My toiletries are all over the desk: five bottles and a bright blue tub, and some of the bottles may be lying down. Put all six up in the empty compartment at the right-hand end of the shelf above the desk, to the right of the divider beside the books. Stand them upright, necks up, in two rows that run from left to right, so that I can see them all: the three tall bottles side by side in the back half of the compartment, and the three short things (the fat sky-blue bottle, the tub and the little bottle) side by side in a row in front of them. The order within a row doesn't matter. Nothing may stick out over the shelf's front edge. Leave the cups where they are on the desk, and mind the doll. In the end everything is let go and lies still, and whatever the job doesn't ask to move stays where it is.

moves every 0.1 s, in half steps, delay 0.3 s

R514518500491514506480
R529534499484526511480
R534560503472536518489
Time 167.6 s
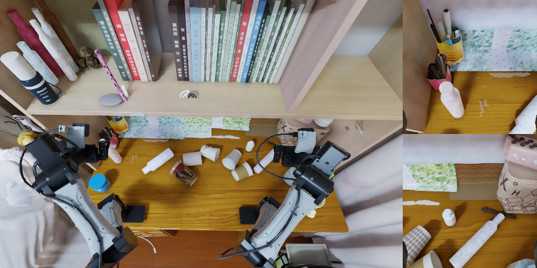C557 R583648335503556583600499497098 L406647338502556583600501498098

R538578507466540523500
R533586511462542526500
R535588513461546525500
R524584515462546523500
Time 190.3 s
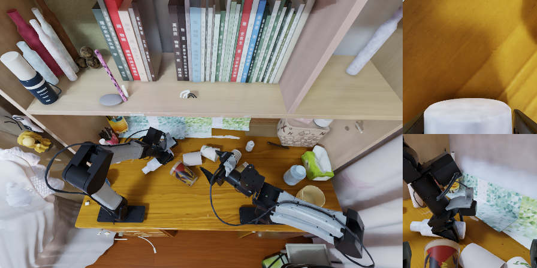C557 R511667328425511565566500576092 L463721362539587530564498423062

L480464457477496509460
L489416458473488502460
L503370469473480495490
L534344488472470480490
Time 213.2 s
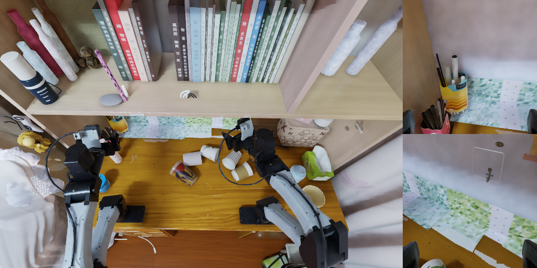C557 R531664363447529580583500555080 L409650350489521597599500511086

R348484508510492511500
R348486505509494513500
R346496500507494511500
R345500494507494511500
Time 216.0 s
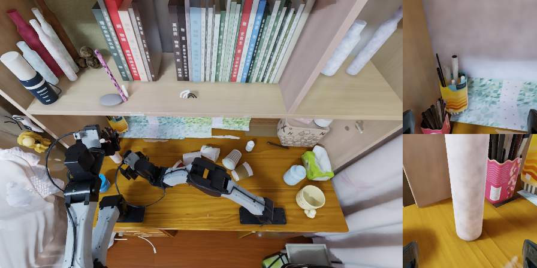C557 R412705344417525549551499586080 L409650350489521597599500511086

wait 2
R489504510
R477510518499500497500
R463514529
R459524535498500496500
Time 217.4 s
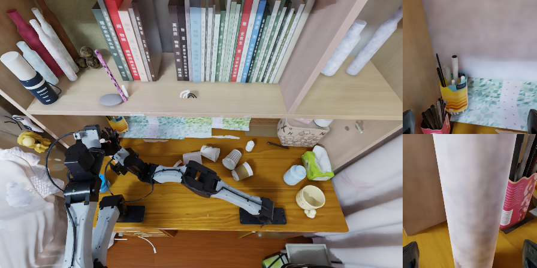C557 R397706352417521551552500585080 L409650350489521597599500511086

R490522515497496493500
R494516513497496493500
R499516509497498493470
R501516506497498493470
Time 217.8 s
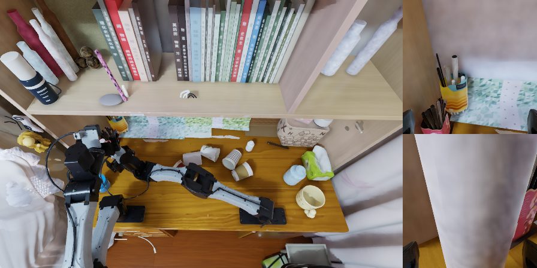C557 R393706354416519551552500585080 L409650350489521597599500511086

R502518504497496493484
R502518504497496493500
R502518504497496493500
R502518504497498493500
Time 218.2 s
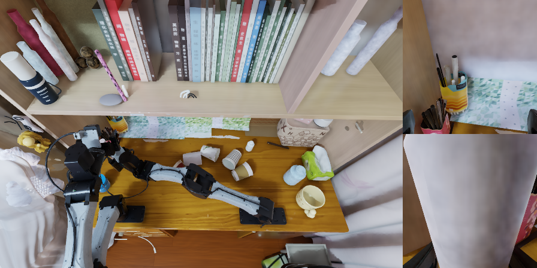C557 R392705355416519551552500585051 L409650350489521597599500511086

R504518505497498493460
R504516505495498492460
R503478502498498496463
R503446502498500499462
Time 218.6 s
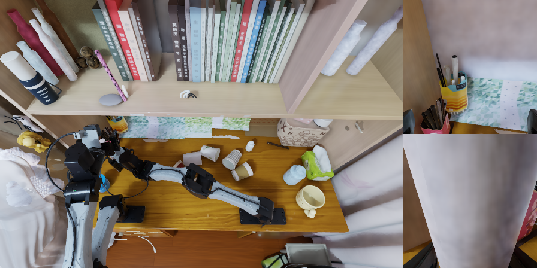C557 R392706355416521551552500586045 L409650350489521597599500511086

R509428501500502504462
R514412500502502508490
R539418510500504507490
R558424520497506508490
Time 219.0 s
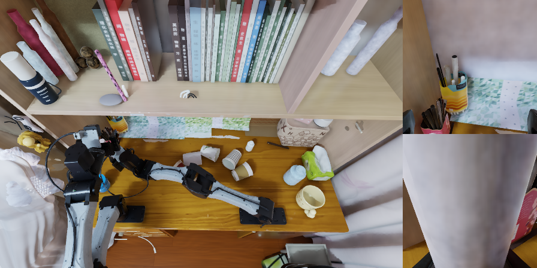C557 R392707355416522550551500586039 L409650350489521597599500511086

R596410532497512505490
R624396543495514504490
R656378545495516504490
R672362546497518508490
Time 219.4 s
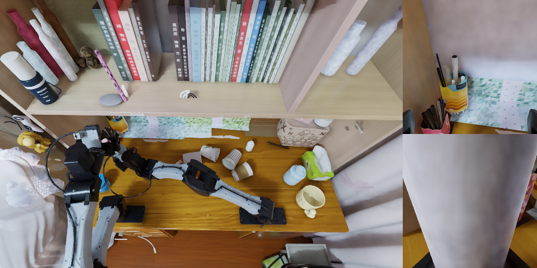C557 R398707355418528550551499586039 L409650350489521597599500511086

R678344537502516515490
R676334529506514520490
R675340519509512523490
R677356513509510520490
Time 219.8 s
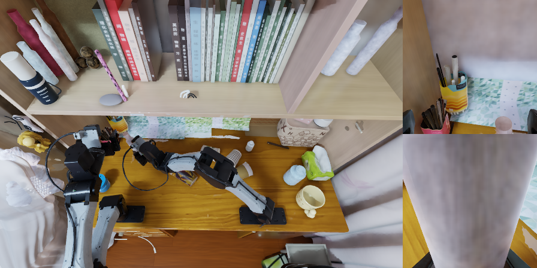C557 R426704362427542554559497581039 L409650350489521597599500511086

R680376508510510518490
R683390503509508515490
R684404494510508514490
R686414488511506512490
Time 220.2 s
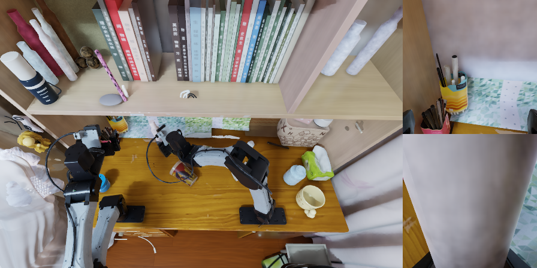C557 R457690367432543560566499575039 L409650350489521597599500511086

R684426479510506511490
R684438472509506508490
R680448463511506509490
R677458453511504509490
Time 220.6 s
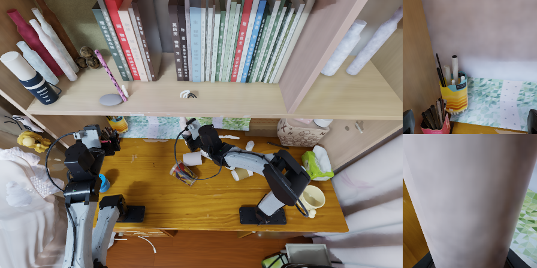C557 R485680369436540566572500570039 L409650350489521597599500511086

R672466446511506509490
R666470440511506509490
R658470434515510507490
R653474431517514506490
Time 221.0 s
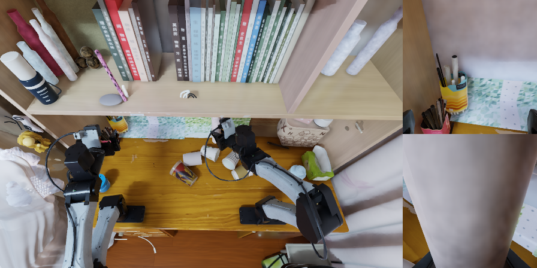C557 R519672368442535574579501561039 L409650350489521597599500511086

R629480435516516505490
R606486442514516504490
R570490457511512502490
R548490466510510499490
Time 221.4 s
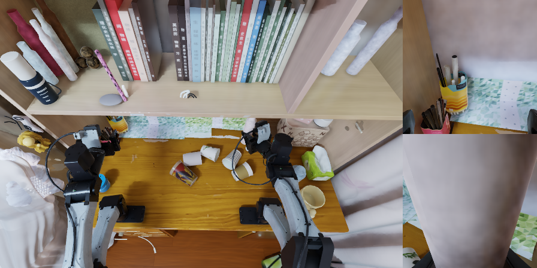C557 R552666363456527586589500546039 L409650350489521597599500511086

R515494476508502498490
R496496483507496497490
R486498489506494499490
R486500489504494498490
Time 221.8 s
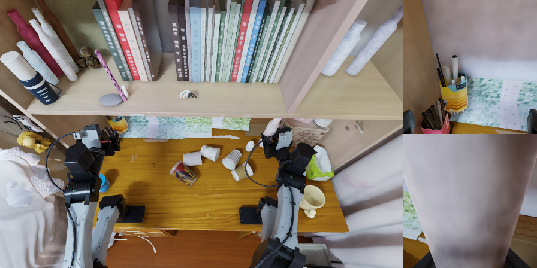C557 R573663357472521594596500529039 L409650350489521597599500511086

R488500490506496499490
R488500490506496499490
R490498494506496499490
R494494498
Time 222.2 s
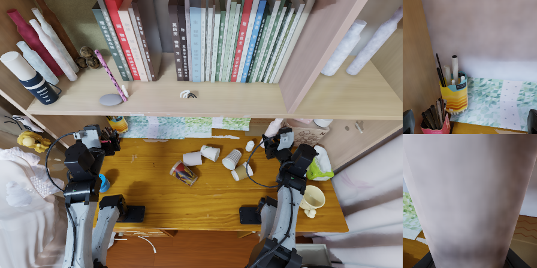C557 R573663356472521594596499529039 L409650350489521597599500511086

R496494500
R497494501
R499496502
hold
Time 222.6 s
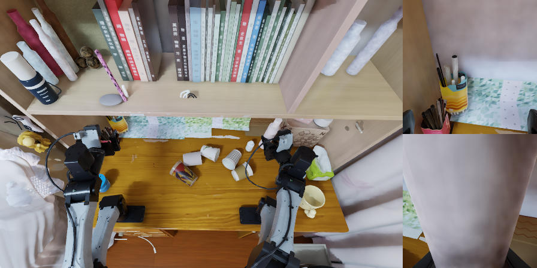C557 R572663355470519594595498530039 L409650350489521597599500511086

hold
hold
hold
hold
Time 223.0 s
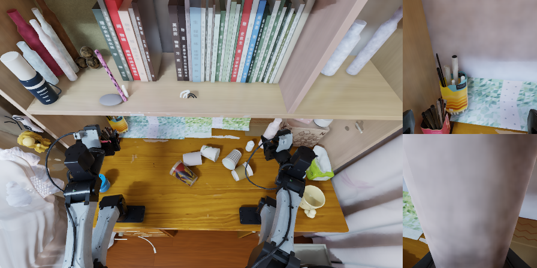C557 R572662355470518594595497531039 L409650350489521597599500511086

hold
R507498485499498502490
R514496471500494504490
R539490454501502506490
R557482444504510505490
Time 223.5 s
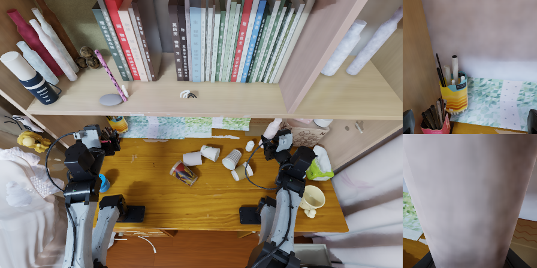C557 R571662355470518594595497531039 L409650350489521597599500511086

R565470435507516504490
R566458433508520505490
R570436431508526505490
R568418430507530507490
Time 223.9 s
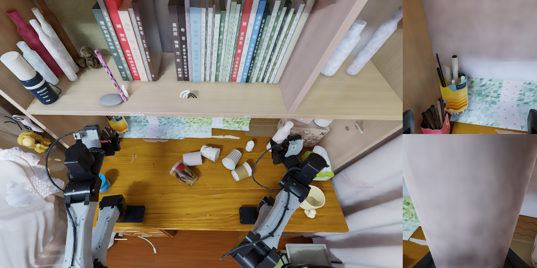C557 R580661350476515596597498525039 L409650350489521597599500511086

R563390434507532507490
R559376440505532510490
R547364452502528511490
R539356461501526513490
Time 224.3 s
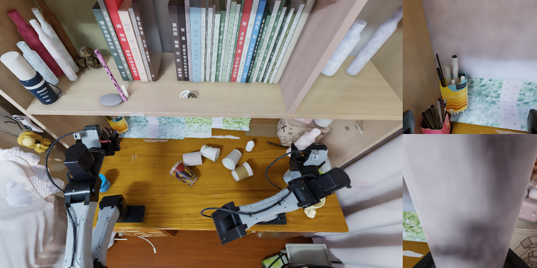C557 R596653339499510599600497502039 L409650350489521597599500511086

R528356468501522513490
R524360470502520515490
R521368475502518515490
R518376479503516518490
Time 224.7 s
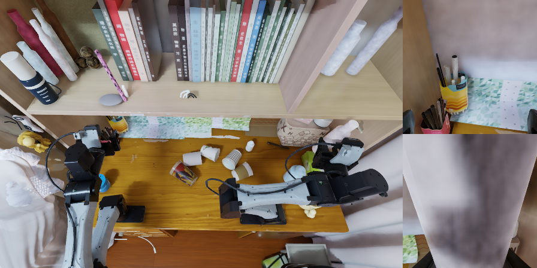C557 R607629330520507598598494481039 L409650350489521597599500511086

R511392490500512519490
R507400497498512518490
R508424514494510520490
R510444530493508522490
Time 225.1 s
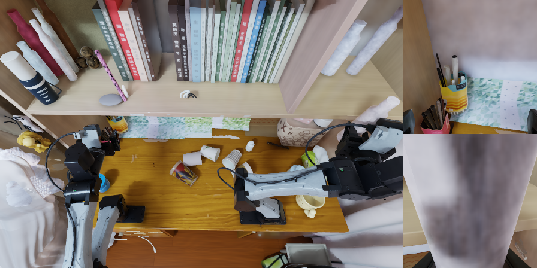C557 R612600326530506595595489471039 L409650350489521597599500511086

R508470555490502527490
R510484570486500526490
R506500591484496525490
R504510602482496524490
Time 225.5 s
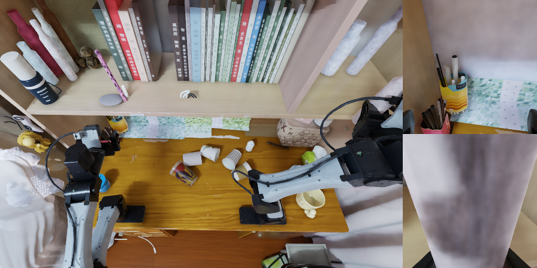C557 R610582330528507596595486473039 L409650350489521597599500511086

R499522620482496524490
R488518630484494518490
R476514639490494512490
R473512644495494508490
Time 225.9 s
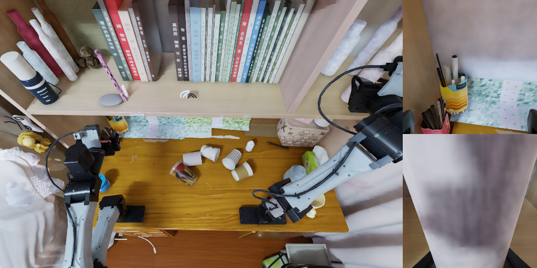C557 R606578348512514598599492489039 L409650350489521597599500511086

R473518639498498506490
R477510633503498502490
R494510596504502500490
R505510567506504499490
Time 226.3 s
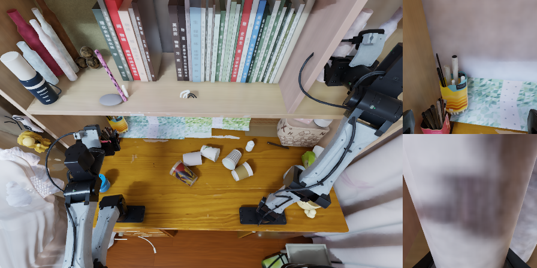C557 R596581373495520598600498505039 L409650350489521597599500511086

R513510532506508499490
R510510511506506499490
R503502492504506498490
R500504481504506498490
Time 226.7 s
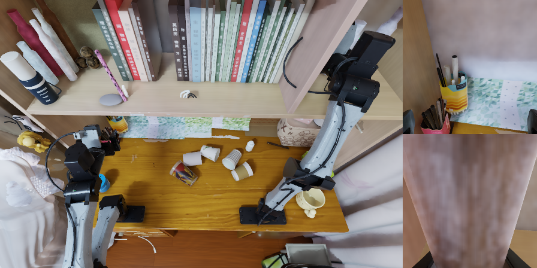C557 R592587389490522597599500510039 L409650350489521597599500511086

R503504488
R505502492
R506504494497506501490
R507504497497506501490
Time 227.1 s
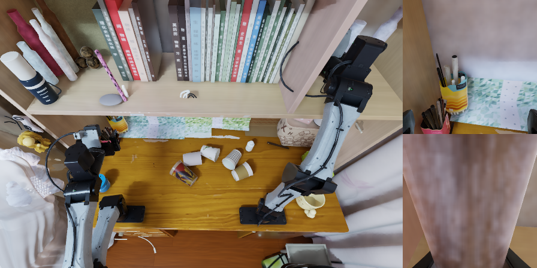C557 R592589390491521597600500510039 L409650350489521597599500511086

R507504497497506501490
R507504497
R507504497
R505504496
R505502496
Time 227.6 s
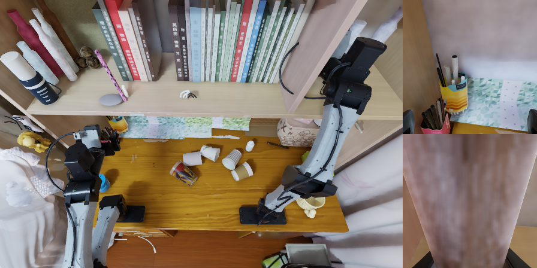C557 R592589389491521597600499509039 L409650350489521597599500511086

R504502498
R502504497
R502502497
R501502498
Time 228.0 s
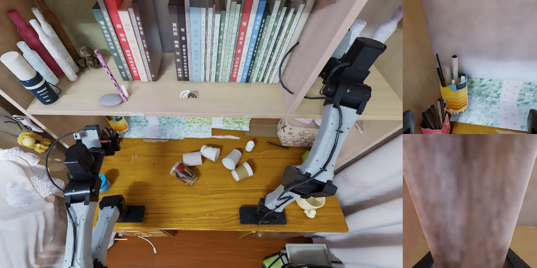C557 R592589390492521597600500508039 L409650350489521597599500511086

R499502497
hold
hold
hold
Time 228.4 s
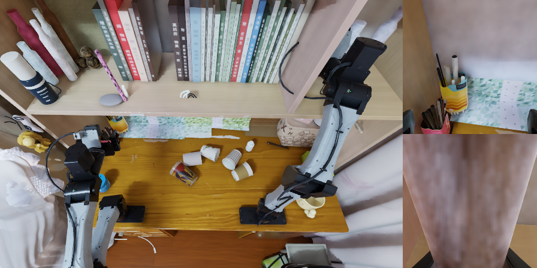C557 R593589389493521597600500507039 L409650350489521597599500511086

R499502502
R502502501
R502504501
R502504501
R501504503500500500522
R501506503500500500522
R502504501500500500520
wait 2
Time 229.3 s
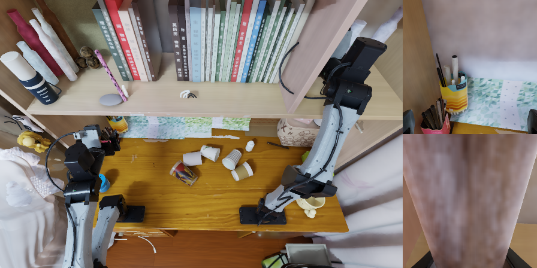C557 R593590389494522597600500507050 L409650350489521597599500511086

hold
R493498470500494500500
R488500440498488503500
R488492395499488502500
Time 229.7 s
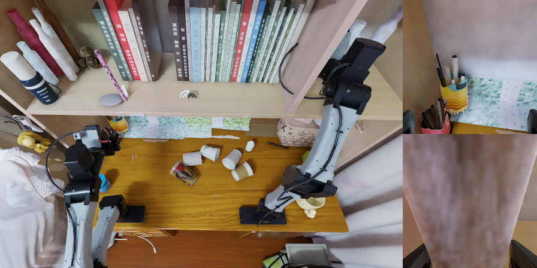C557 R593591389494523597600500507060 L409650350489521597599500511086

R490484363501488503500
R501484349503498502530
R514490348505506503530
R533508362505520508516
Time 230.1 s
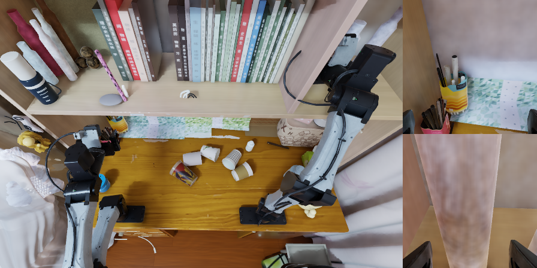C557 R594590379493523597600501507060 L409650350489521597599500511086

R551522376505530510500
R564536391504538512500
R573538400504544512500
R581542407505548510500
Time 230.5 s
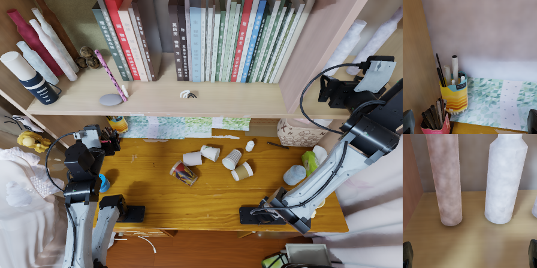C557 R601586352508516598600499492090 L409650350489521597599500511086

R586544410506554509500
R587556415504556509500
R589560419502560511500
R587580434500562512500
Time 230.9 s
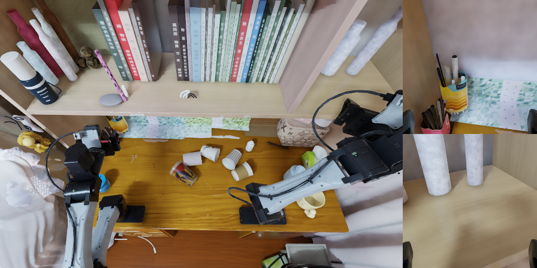C557 R615593332540516590591505459090 L409650350489521597599500511086

R585598445499564516500
R567608469498558518500
R555602485499554516500
R537594498499550513500
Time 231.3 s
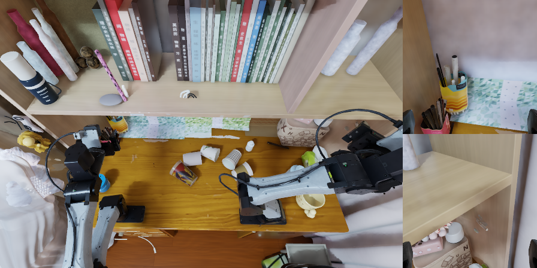C557 R627606320564520574574511433090 L409650350489521597599500511086

R529588499500548512500
R516584501500548512500
R509580501501548510500
R497580498501548510500
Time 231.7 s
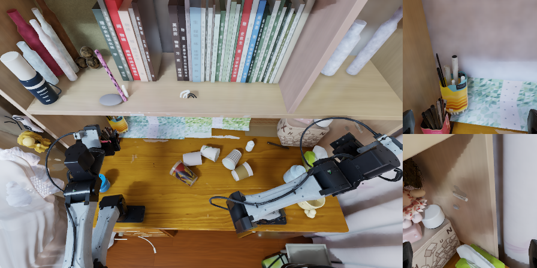C557 R630626322573531560559516421090 L409650350489521597599500511086

R491580492502550508500
R483586487504550509500
R476588482505550508500
R466592483504548505500
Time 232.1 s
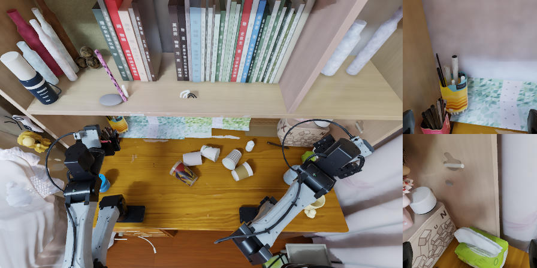C557 R626642327578538550548517414090 L409650350489521597599500511086

R457598485502544504500
R457600482499540502500
R459598479497536498500
R467590474496534495500
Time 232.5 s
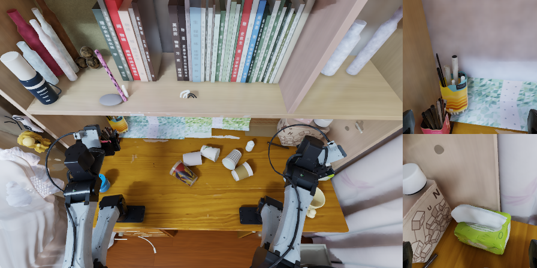C557 R618658331580543541536519409090 L409650350489521597599500511086

R471580472498530492500
R479568470500528488500
R480560471501524487500
R486554477500522481500
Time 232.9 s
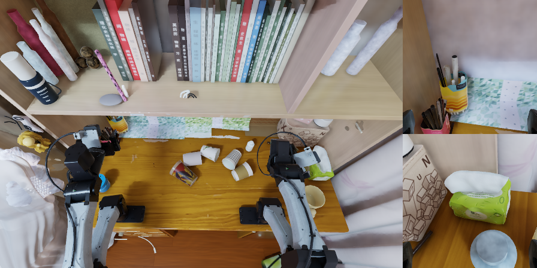C557 R608675332582548533528517406090 L409650350489521597599500511086

R489550484499520476500
R503544488493522470500
R514536492489522465500
R524520492485520467500
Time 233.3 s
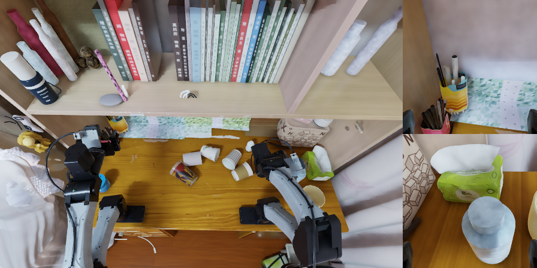C557 R603688331585547525520516403090 L409650350489521597599500511086

R530506490483514470500
R523492493488508478500
R517484496492502483500
R510482499492498486500
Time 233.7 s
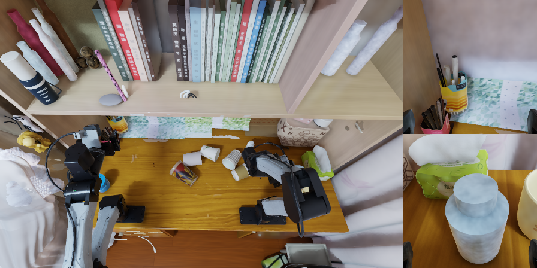C557 R603698331591539512511505401090 L409650350489521597599500511086

R507482500492498486500
R507482497490498486500
R508482495490498486500
R506484494489498488500
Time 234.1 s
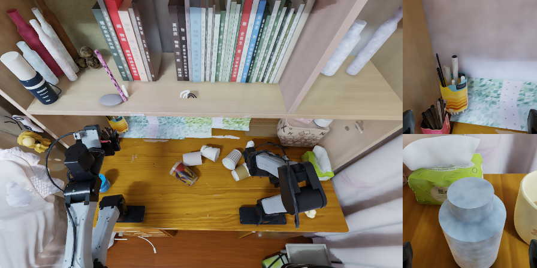C557 R605698331593536509508505400090 L409650350489521597599500511086

R505488496491500492500
R504492498493500496500
R500496500
hold
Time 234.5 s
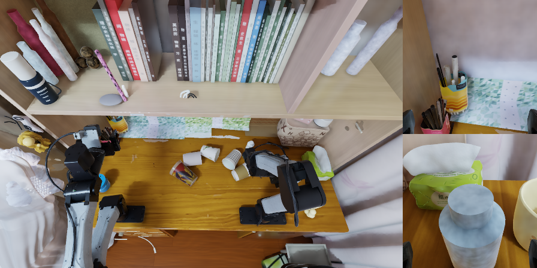C557 R606697330594533509509503400090 L409650350489521597599500511086

hold
hold
hold
hold
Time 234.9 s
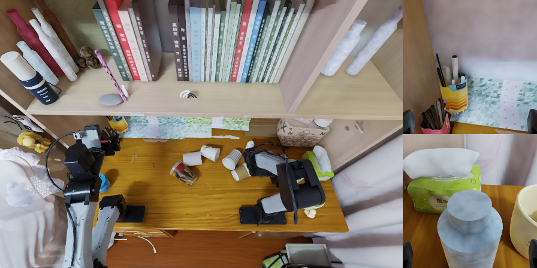C557 R606696330595531508509500400090 L409650350489521597599500511086

R505502508499498502500
R509502515498496499500
R517502518
R520500517503494499500
R523500512503494499500
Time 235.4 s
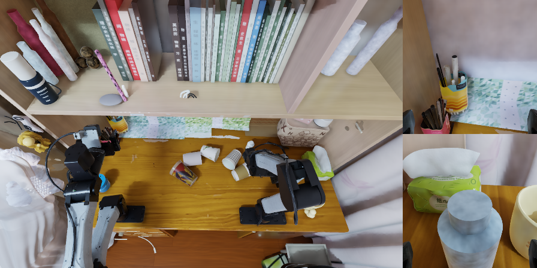C557 R606696330595531508509499400090 L409650350489521597599500511086

R521500511503494499500
R522500514503496499500
R521502516504496498500
R524502515506496499500
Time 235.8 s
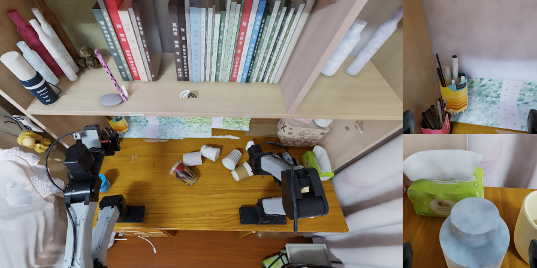C557 R610696331595531509509499400090 L409650350489521597599500511086

R524504515507496500500
R524504515510496499500
R521508518512494500500
R520512520513494501500
